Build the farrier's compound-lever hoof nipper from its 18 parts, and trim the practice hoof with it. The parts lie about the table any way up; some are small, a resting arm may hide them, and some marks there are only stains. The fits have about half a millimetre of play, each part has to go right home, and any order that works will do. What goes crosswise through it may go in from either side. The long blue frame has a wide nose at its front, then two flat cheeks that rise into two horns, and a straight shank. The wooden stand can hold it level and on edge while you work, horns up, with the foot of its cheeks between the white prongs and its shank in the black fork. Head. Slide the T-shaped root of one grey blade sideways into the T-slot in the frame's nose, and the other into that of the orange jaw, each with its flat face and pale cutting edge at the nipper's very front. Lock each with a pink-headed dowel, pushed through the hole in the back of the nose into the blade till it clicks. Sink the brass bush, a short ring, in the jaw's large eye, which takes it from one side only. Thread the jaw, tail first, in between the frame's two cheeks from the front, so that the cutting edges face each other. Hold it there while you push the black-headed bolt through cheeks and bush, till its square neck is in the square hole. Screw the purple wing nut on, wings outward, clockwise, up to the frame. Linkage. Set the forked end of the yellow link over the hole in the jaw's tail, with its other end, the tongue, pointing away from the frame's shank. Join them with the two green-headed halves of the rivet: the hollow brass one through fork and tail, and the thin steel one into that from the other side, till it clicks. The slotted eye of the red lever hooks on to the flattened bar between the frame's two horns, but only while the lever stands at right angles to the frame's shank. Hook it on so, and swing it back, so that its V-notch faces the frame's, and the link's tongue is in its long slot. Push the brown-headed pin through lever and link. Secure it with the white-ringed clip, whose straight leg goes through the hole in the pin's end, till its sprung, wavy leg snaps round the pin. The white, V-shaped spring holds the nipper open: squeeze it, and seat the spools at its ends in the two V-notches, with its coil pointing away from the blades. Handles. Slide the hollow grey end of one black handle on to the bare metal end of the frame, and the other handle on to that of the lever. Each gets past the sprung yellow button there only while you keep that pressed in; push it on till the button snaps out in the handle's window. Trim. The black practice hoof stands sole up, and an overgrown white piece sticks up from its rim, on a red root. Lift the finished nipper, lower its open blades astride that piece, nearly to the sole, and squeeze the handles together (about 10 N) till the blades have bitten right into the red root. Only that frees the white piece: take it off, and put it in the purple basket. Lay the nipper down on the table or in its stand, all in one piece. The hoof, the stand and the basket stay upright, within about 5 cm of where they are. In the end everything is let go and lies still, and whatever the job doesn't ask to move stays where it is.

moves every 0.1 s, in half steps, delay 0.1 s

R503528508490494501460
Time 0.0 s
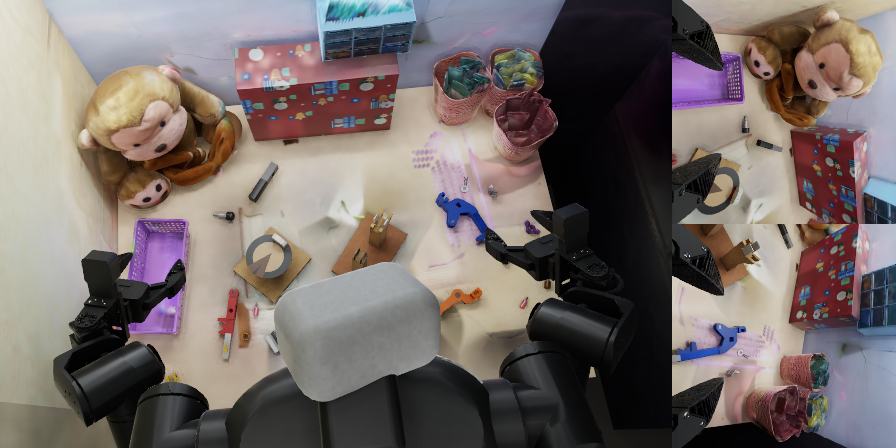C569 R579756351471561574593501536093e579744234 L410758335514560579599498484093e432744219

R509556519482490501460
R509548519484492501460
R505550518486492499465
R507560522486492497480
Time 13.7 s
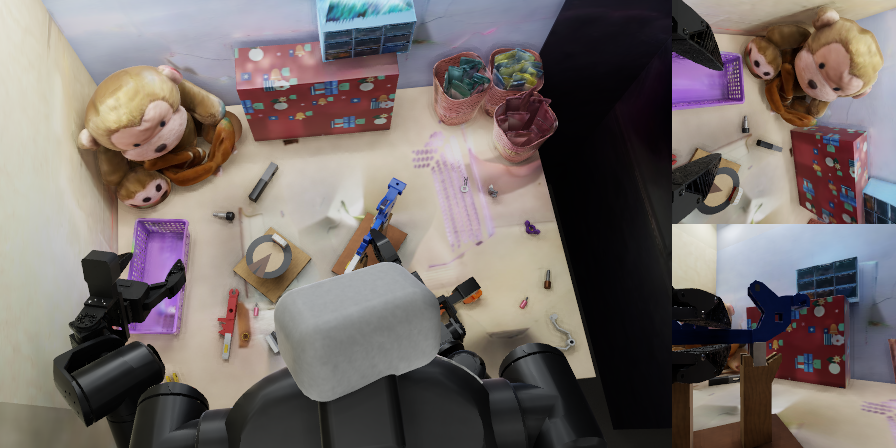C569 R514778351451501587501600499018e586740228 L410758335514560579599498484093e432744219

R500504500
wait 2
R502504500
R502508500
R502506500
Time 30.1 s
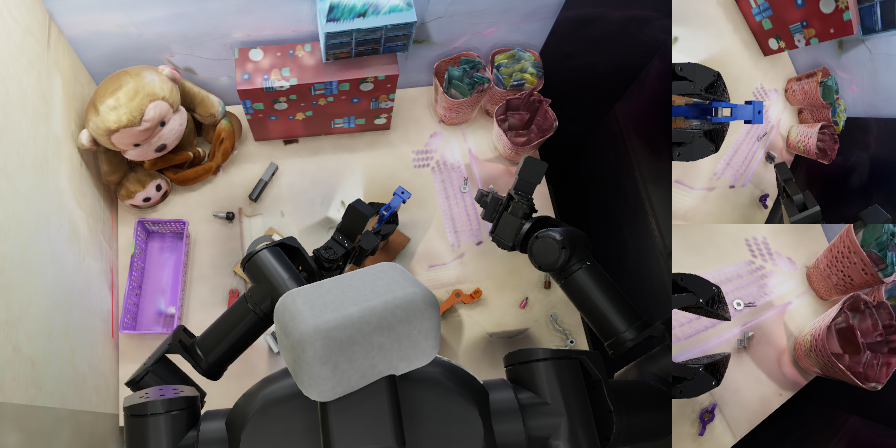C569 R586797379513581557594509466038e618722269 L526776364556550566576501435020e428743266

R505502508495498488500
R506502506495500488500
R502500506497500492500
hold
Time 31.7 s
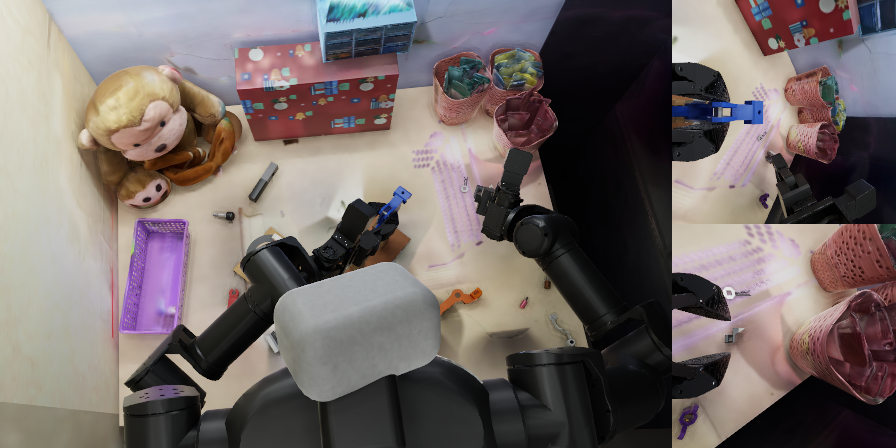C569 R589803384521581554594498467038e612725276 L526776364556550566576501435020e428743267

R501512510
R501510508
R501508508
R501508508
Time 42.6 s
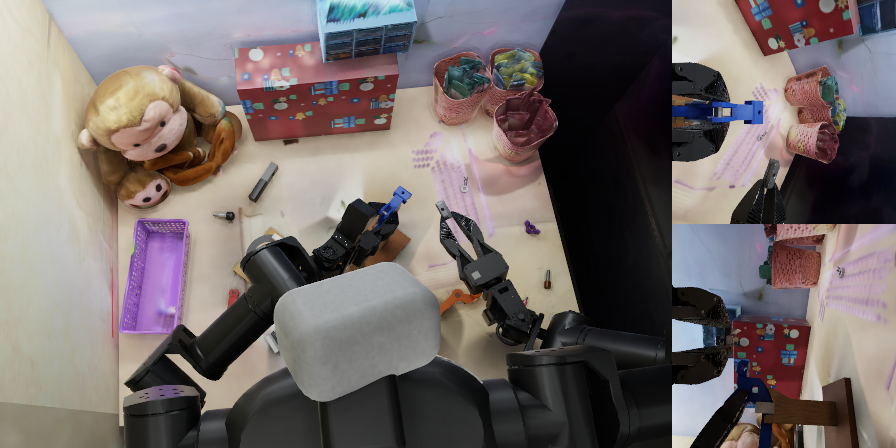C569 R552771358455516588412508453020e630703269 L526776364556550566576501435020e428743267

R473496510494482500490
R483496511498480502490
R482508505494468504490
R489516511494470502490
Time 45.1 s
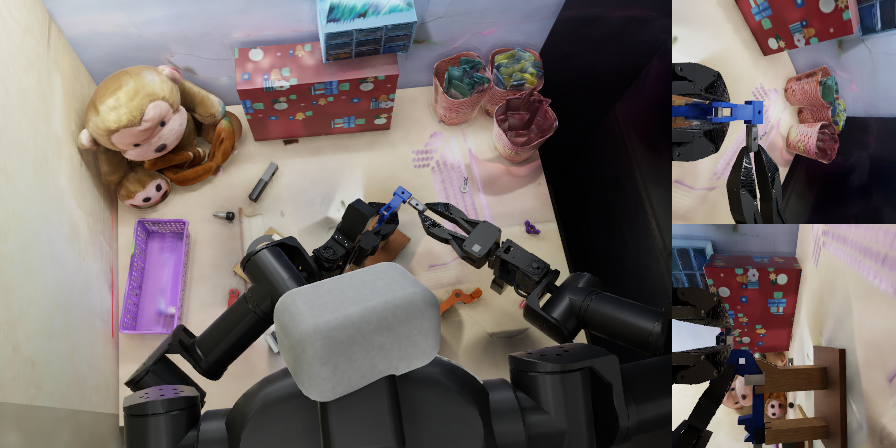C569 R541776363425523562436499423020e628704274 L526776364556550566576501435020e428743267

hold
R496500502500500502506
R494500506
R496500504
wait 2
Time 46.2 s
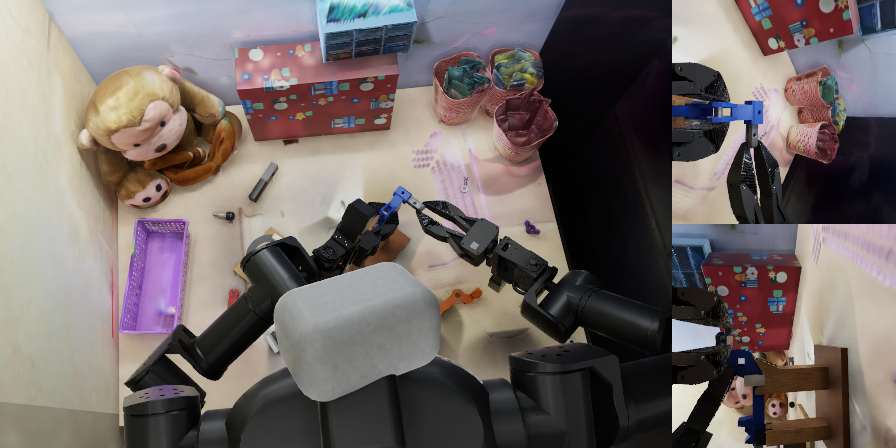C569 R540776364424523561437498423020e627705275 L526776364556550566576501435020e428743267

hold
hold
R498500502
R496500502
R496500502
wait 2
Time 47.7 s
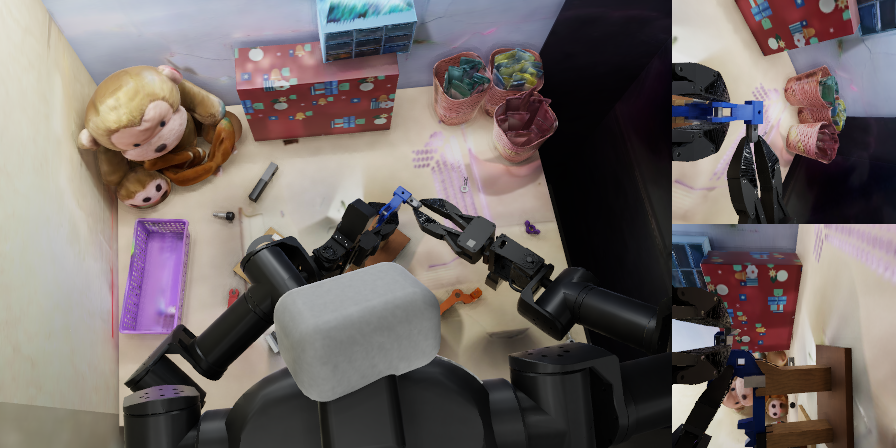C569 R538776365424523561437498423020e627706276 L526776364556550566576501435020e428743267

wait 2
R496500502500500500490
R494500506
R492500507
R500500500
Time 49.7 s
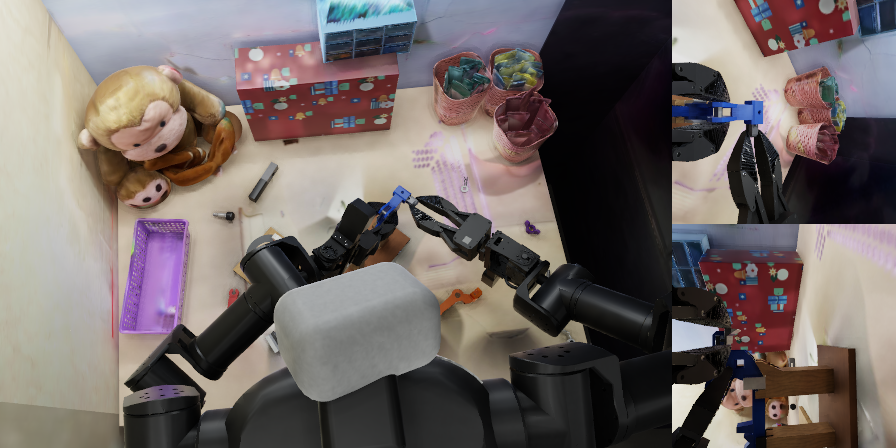C569 R537776367424523561437498423020e626707277 L526776364556550566576502435020e428743267

R496500502
hold
hold
hold
R500498500
R502498498
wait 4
R500498500
R496498504
R496498502
hold
hold
hold
R498498504
R496498504
R498498504
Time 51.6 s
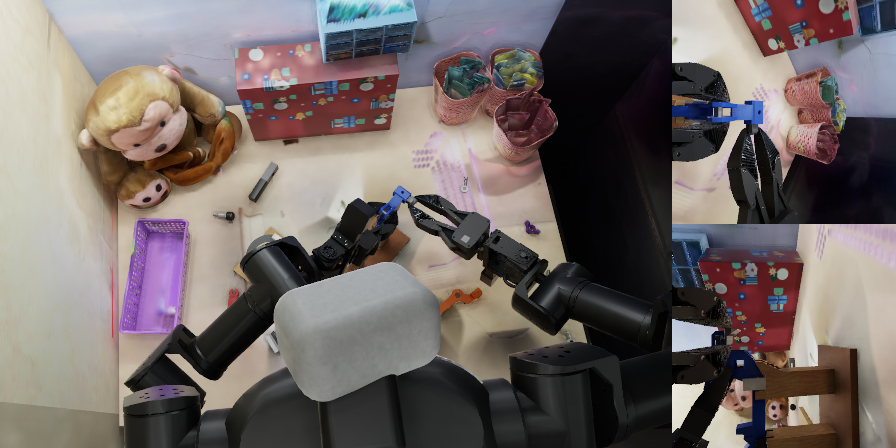C569 R536776368425523561437498423020e626707277 L526776364556550566576501435020e428743267

hold
hold
hold
R500498502500500500514
R500498502500500500508
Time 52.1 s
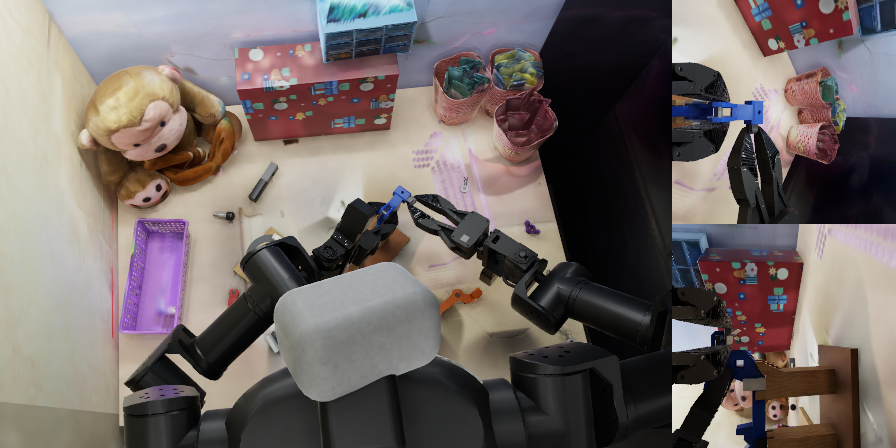C569 R536776368425523561437498423020e626707277 L526776364556550566576501435020e428743267

R500500500500500500506
hold
R500504498
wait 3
R504502494
R508502493
R511502491
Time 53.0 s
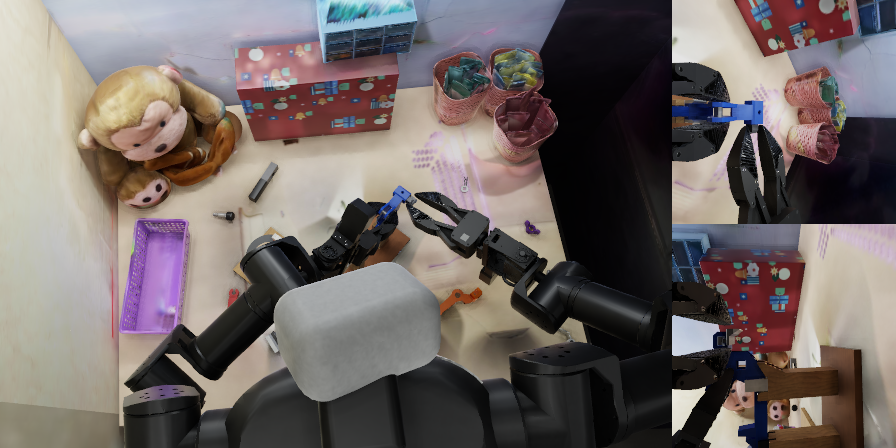C569 R536775368424523562436498423027e626707277 L526776364556550566576501435020e428743267

R510502493
R509502491500500500473
R509502491500500500473
R510504493500500498481
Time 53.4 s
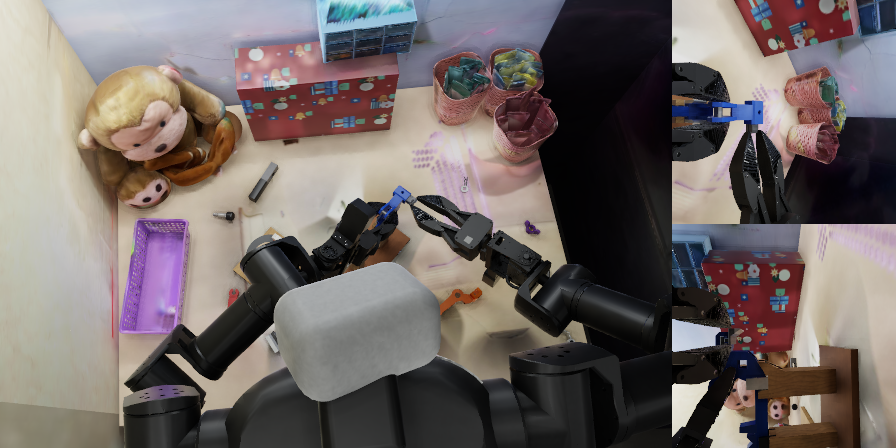C569 R537775367424522562436498423019e626706276 L526776364556550566576501435020e428743267

R508504495500500498482
R506504496500500500482 L496500502
R504504496 L496500504
R504504498 L496500504
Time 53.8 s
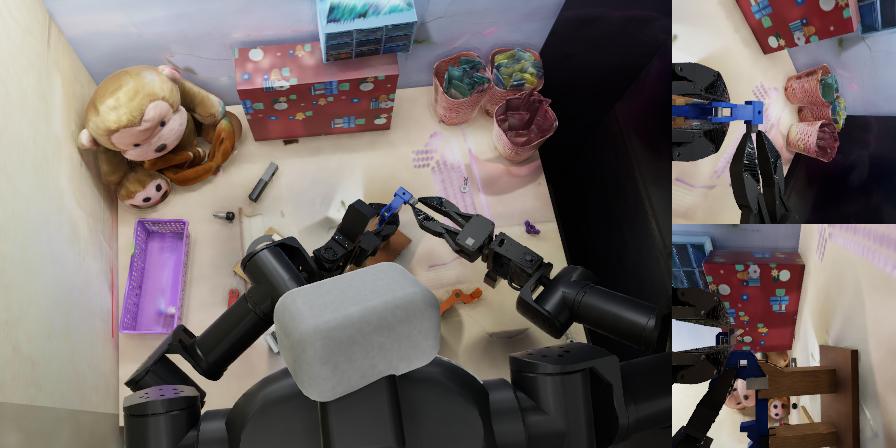C569 R538775366424522562437498423019e626706276 L526776364557550565575501434020e428743266

R504504498 L496500504
R504504498 L496500504
R504504498 L498500504
R502504500 L498500504
R502504500 L498500502
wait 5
R498502502
R496502504
R494502506
R493502508
R492502507
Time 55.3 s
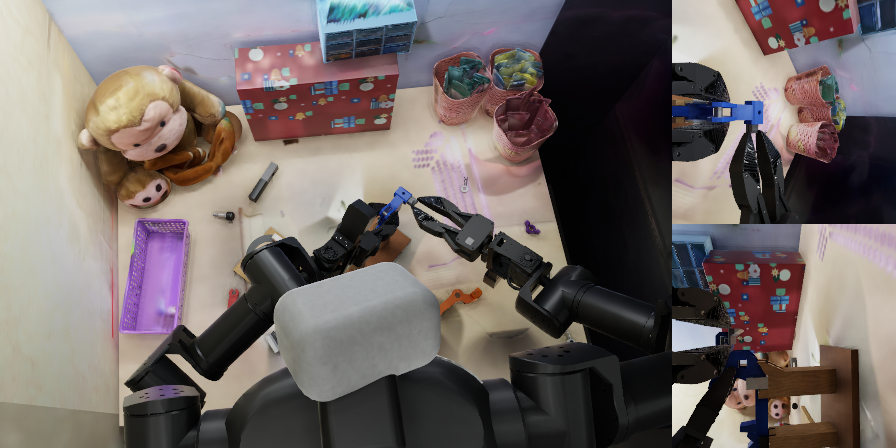C569 R537775367424522561437498423019e626706276 L526776364556550566576501434020e428743266

R492502507
R494502506
R496502504
hold
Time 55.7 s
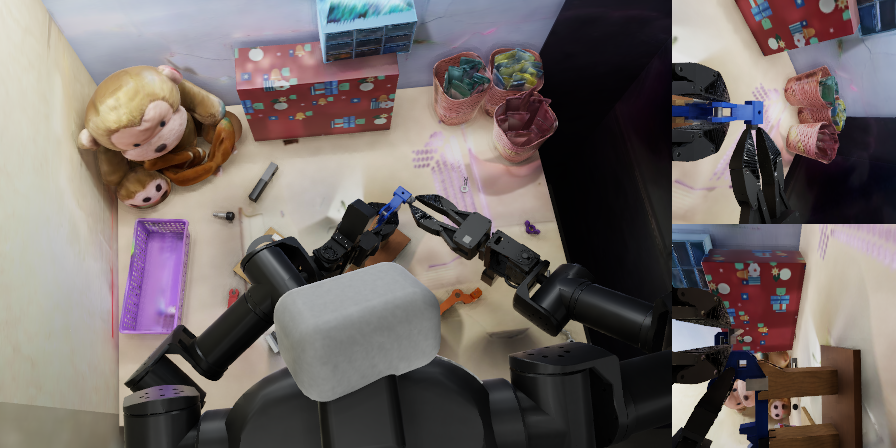C569 R536775367424522561437498423019e626707277 L526776364556550566576501435020e428743266

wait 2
R500500502
R500498502
R498498504
R496498504
R496498504
R498498504
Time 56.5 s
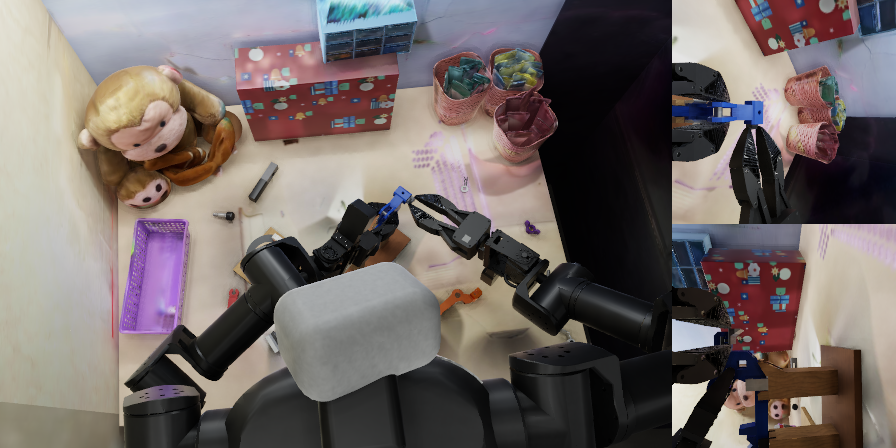C569 R536775368424522561437498423019e626707277 L526776364556550566576501435020e428743266

R498498502
R498498502
R498498504
R498498502
hold
R498498502
R498494504
R498492504
R496492504
R496492504
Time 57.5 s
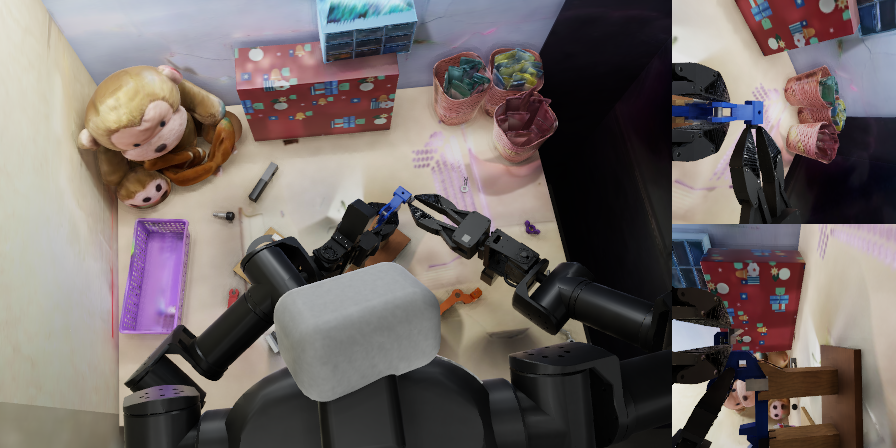C569 R536775368424523561437498423019e626707277 L526776364556550566576501435020e428743266

R496494504
R496494504
R496494504
R498494502
R498496502
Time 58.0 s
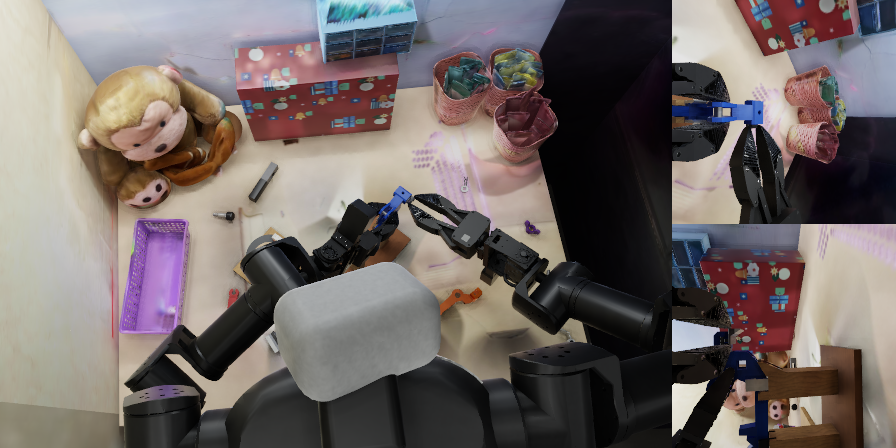C569 R536775368424523561437498423019e626707277 L526776364556550566576501435020e428743266

R498496502
R498496502
R498496502
R500496502
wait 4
R498498502500500500507
hold
R498498504
R496498504
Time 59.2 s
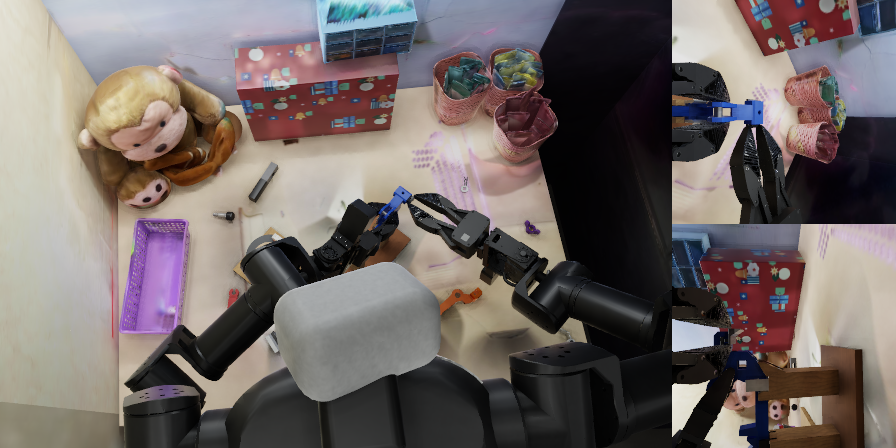C569 R536775368424523561437498423019e626707277 L526776364556550566576501435020e428743266

R496498502
R498498502
hold
hold
R498498502500500500514
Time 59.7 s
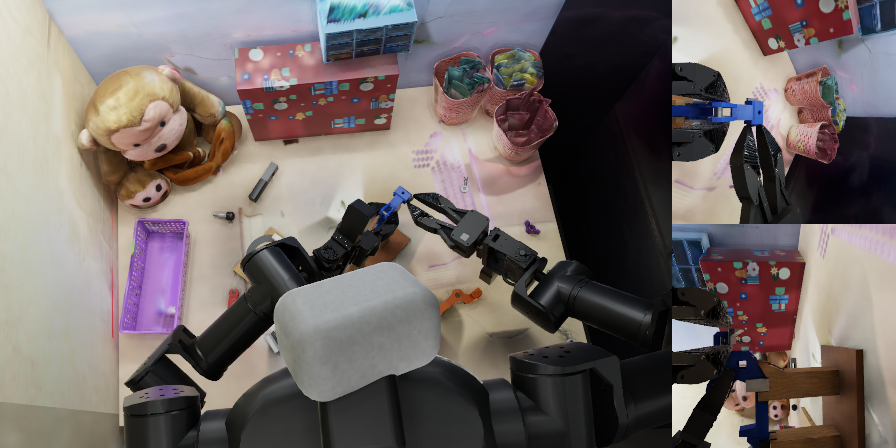C569 R535775368424523561437498423019e626707277 L526776364556550566576501435020e428743266

R500498502500500500509
R498498500500500500506
R496500496
R496500496
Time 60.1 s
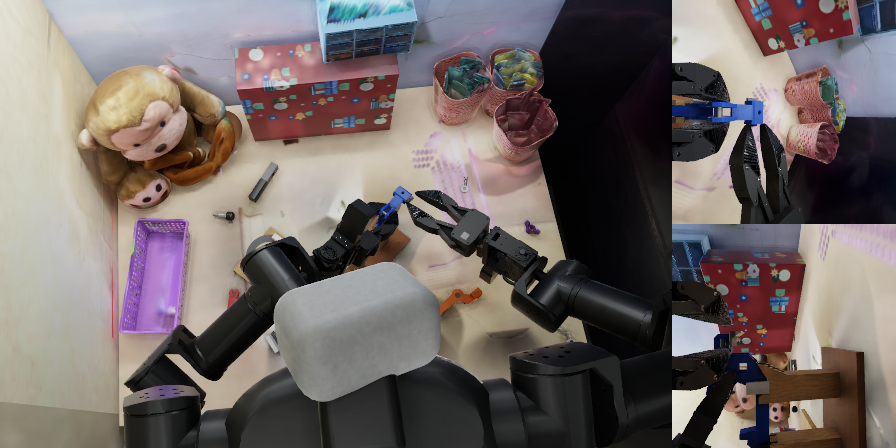C569 R536774369425523562436498423028e626706277 L526776364556550566576501435020e428743266

R496500496
R496500496
R496500496
R496500496
R496500498
R498500498
R498500498
R496500496
R496500496
R509496489
R519494479
R538498466494512500500
R547504455490524499500
R544524447486528499500
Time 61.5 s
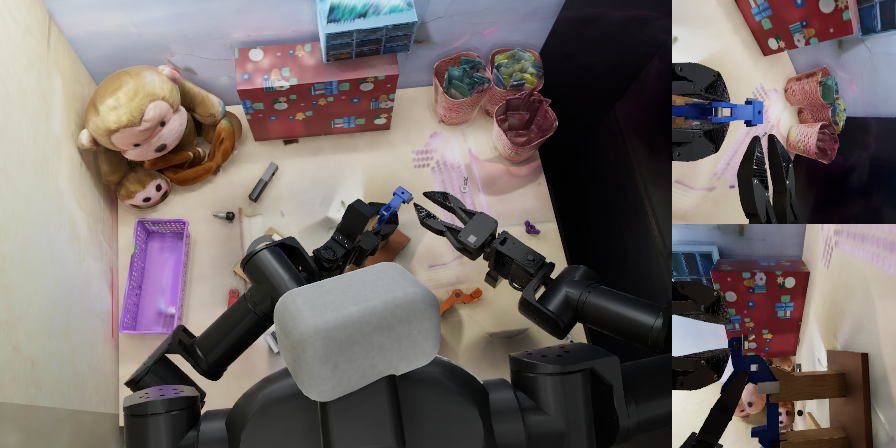C569 R540771366429522566431497427028e628703275 L526776364556550566576501435020e428743266

R539544448484530499500
R539554450482532497500
R541554449482532497500
R544552447482530497500
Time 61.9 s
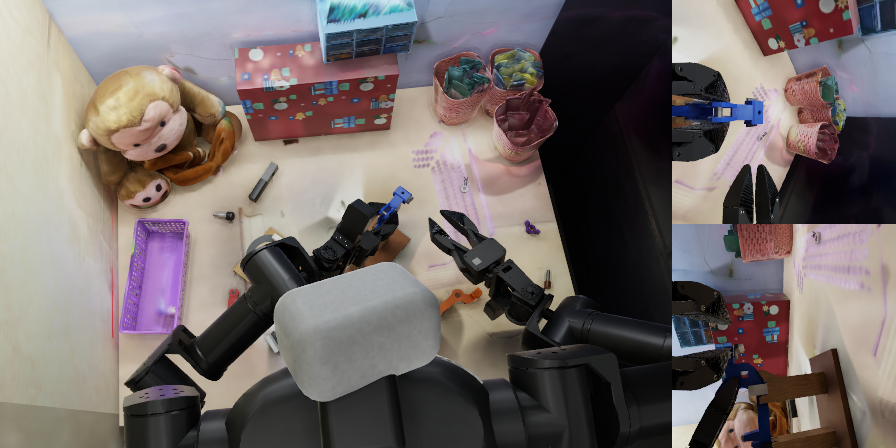C569 R549776359446529579416492446028e631700270 L526776364556550566576501435020e428743266

R546554443484530497500
R531538460488518497500
R529538458488518497500
R543538457486526497500
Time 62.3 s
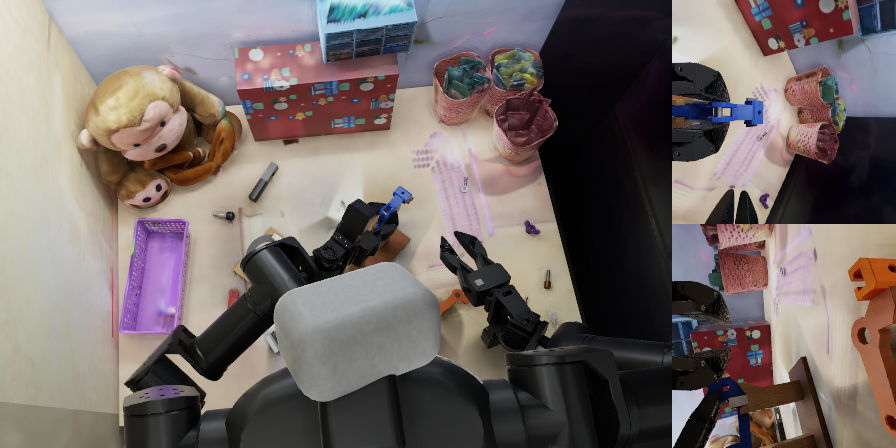C569 R557783351462536585408489463028e631700267 L526776364556550566576501435020e428743266

R531540454486518499500
R531536456488518499500
R545538453486526497500
R533536456488518497500
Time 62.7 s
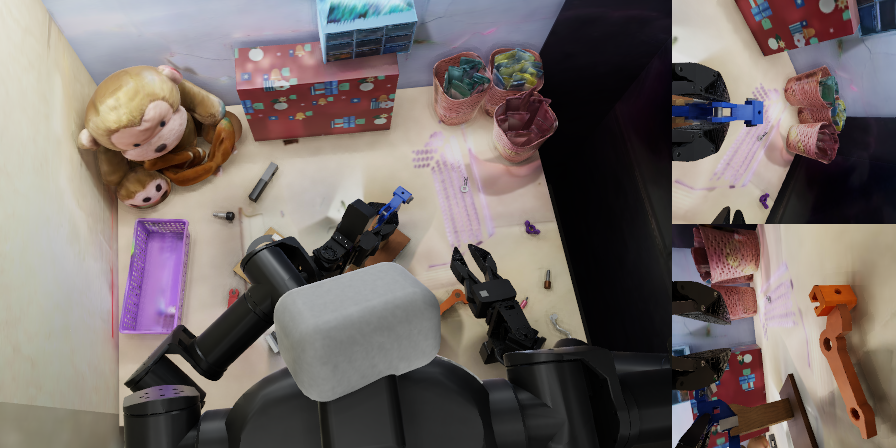C569 R565789345477542588403488480028e631701265 L526776364556550566576501435020e428743266

R533534456488518497500
R545536451486526497500
R533534454486518499500
R533532454486518499500
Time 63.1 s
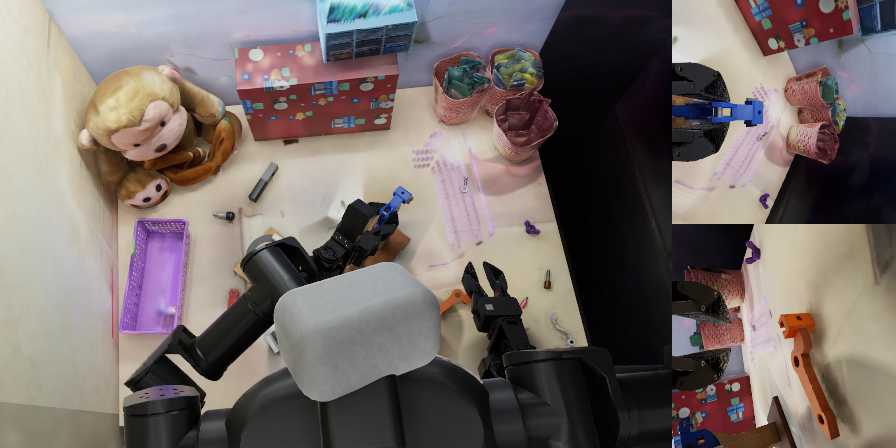C569 R572794338491549587401488497028e631703263 L526776364556550566576501435020e428743266

R547532451486526497500
R533528456488518497500
R531528454488518499500
R545528449484528497500
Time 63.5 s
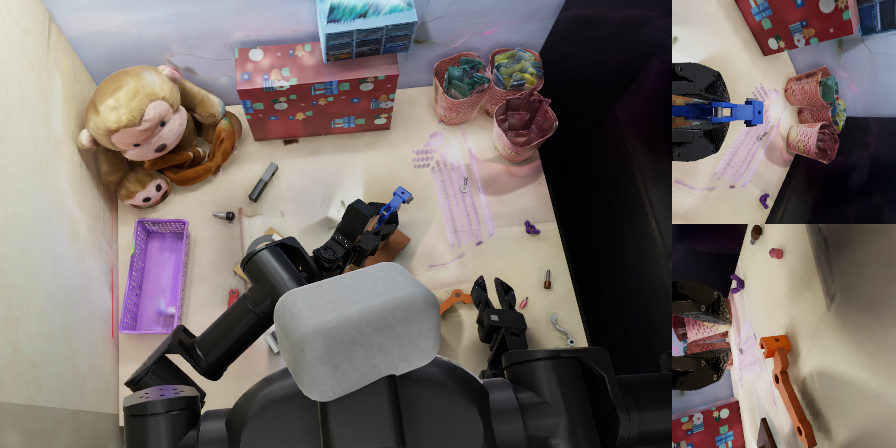C569 R580798331504555584401489513028e630704261 L526776364556550566576501435020e428743266

R531526456488518497500
R525520460488518499500e499506482
R537522454486522499500
R529518462488518499500
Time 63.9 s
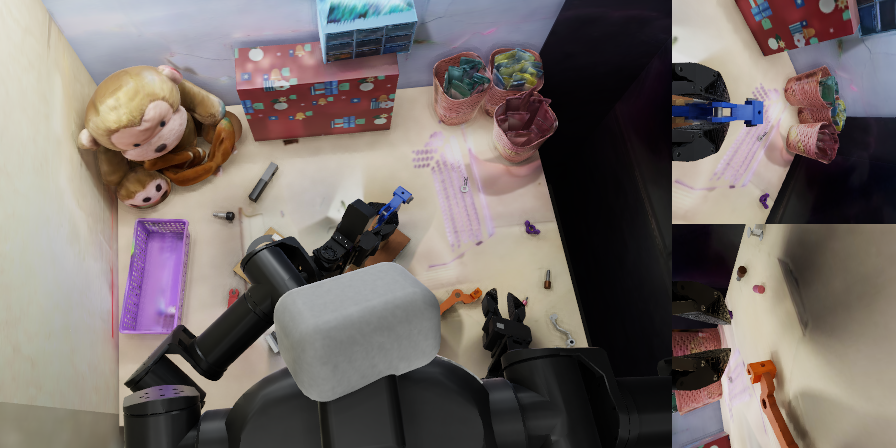C569 R587802323518561577405491529028e630706259 L526776364556550566576501435020e428743266

R524514467490516497500
R520510469490518497500
R518510469490516499500
R514508475492512499500
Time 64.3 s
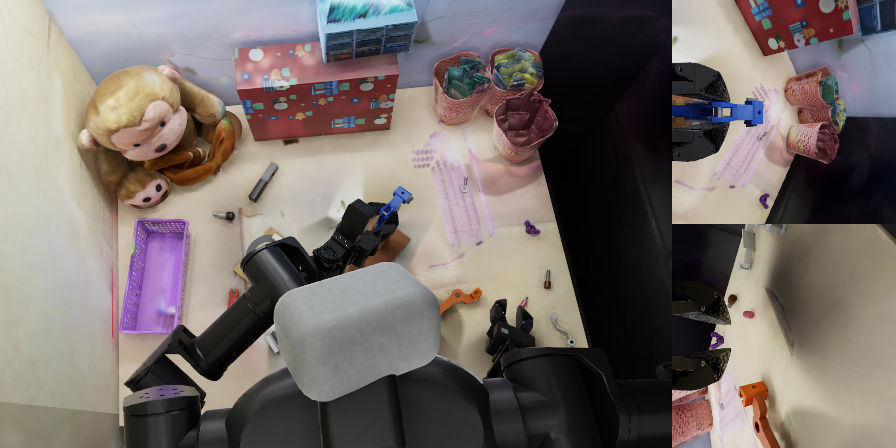C569 R592804318528566570409494542028e630706258 L526776364556550566576501435020e428743266

R511508481494506498500
R507506482494508500500
R509504483494510500500
R507504484494510500500
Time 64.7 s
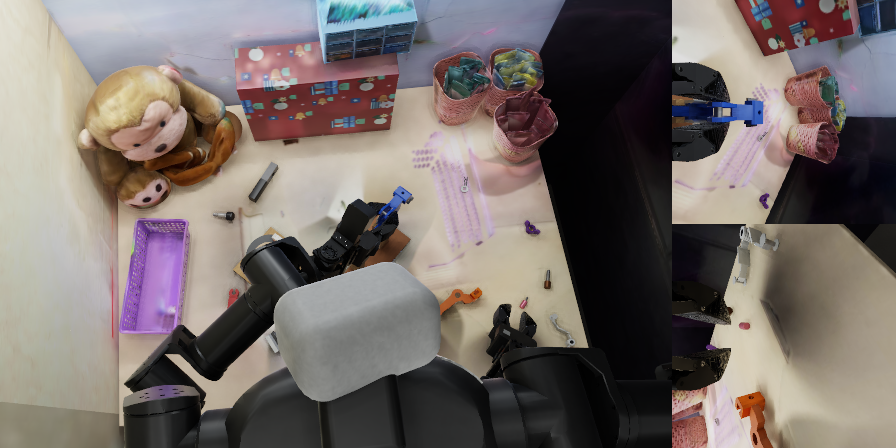C569 R594804315533568565413496549028e630707258 L526776364556550566576501435020e428743266

R509504485492510497500
R507504486492510497500
R507502488494508498500
R505502490496504500500
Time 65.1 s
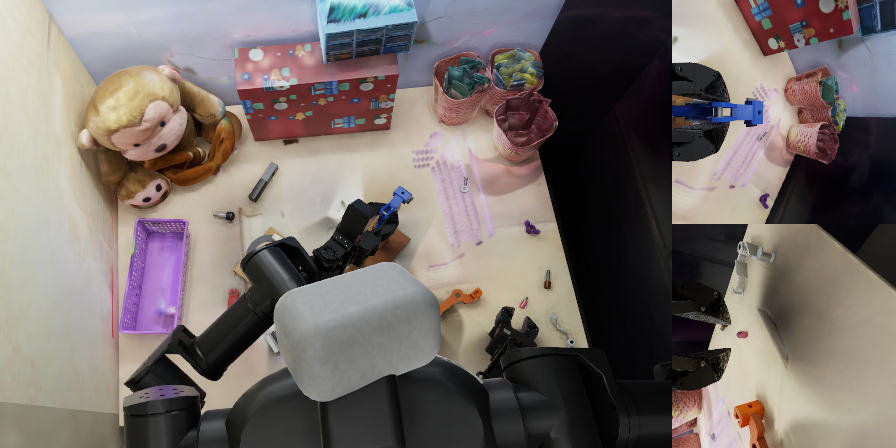C569 R596805313539570560417499555028e629707258 L526776364556550566576501435020e428743266

R503504492
R502504494
R502502496
R502502496
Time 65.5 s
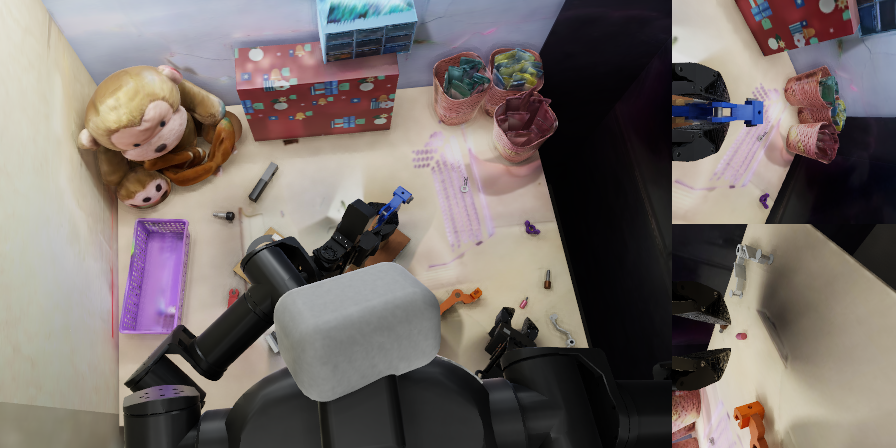C569 R596805312539571559418499557028e629707258 L526776364556550566576501435020e428743266

R504502494
R502502494
R500502496
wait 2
R509516511
R515528521498502500500
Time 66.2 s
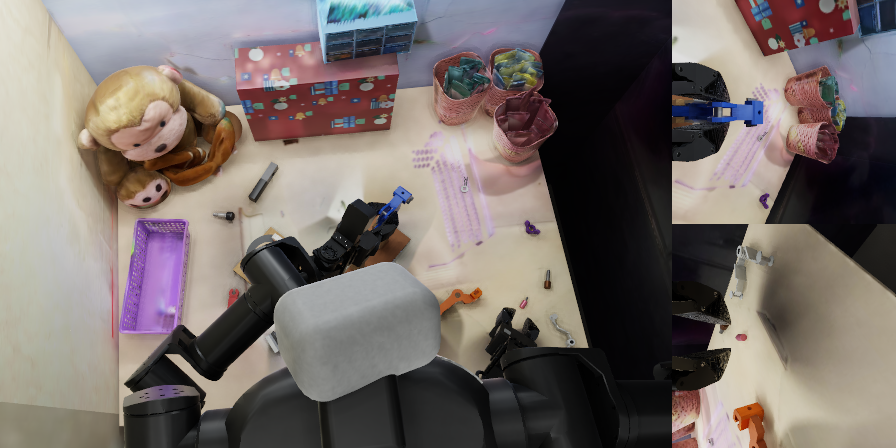C569 R596805312539571558417500556028e629707258 L526776364556550566576501435020e428743266

R514524525
R508516525
R511516521
R509514517
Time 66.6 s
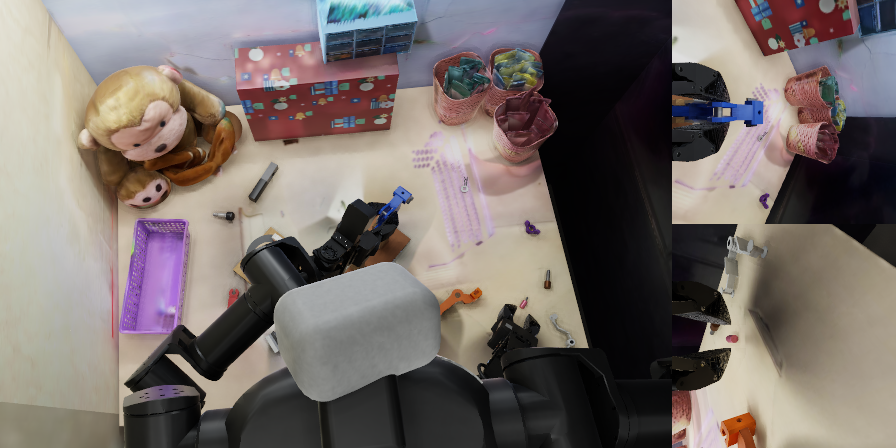C569 R599810315540572557418501557028e628709259 L526776364556550566576501435020e428743266

R507510516
R505508512
R505506512
R503504508
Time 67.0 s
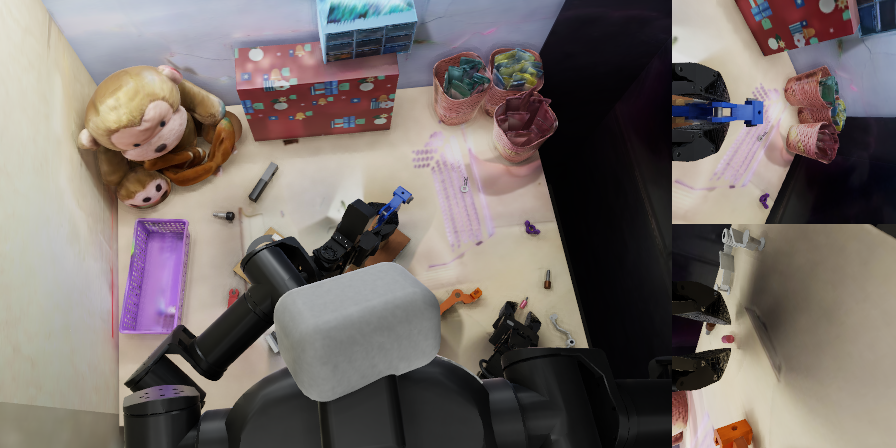C569 R600813317540572557418501557028e628710259 L526776364556550566576501435020e428743266

R501504510
R503506510
R503506512
R503504508
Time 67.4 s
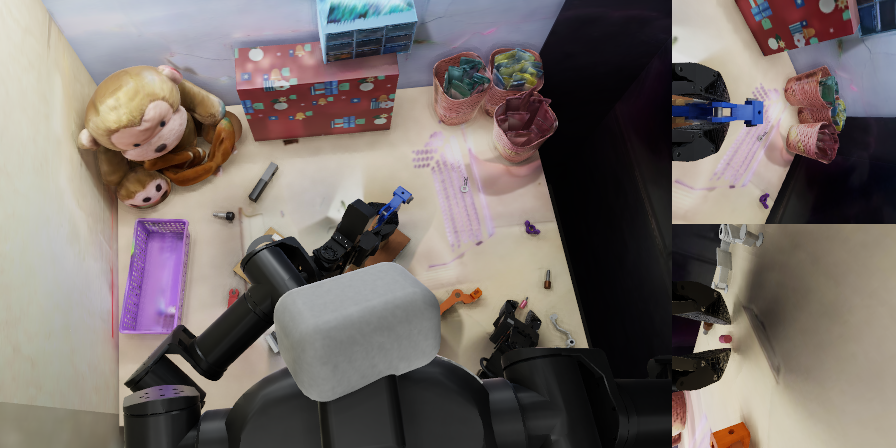C569 R601814318540572557418501557028e628710259 L526776364556550566576501435020e428743266

R500502506502500500472
R500502504500500500472
R502502502500500500481
R502502500500500500491
